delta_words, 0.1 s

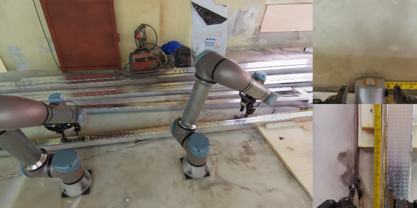R 623 912 1044, -6 100 0, 16 1 -99, 56. L -557 952 867, 0 100 -1, 98 0 17, 80. Camera 1003, 0 62 78, 100 0 0

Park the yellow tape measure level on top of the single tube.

R right 0 close 1 L down 17 tipaway 0 open 1
